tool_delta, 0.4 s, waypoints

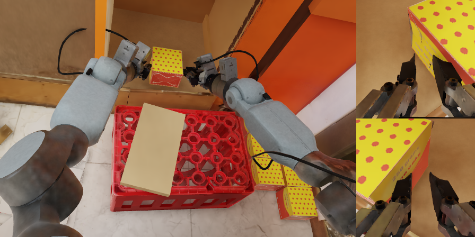R 217 773 666, -42 58 70, 85 0 52, 20. L 85 774 665, 41 58 70, 86 1 -51, 20. Camera 863, 21 84 50, 97 -24 0

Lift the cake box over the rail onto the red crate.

R506501496500501501501 L510502498499502500501
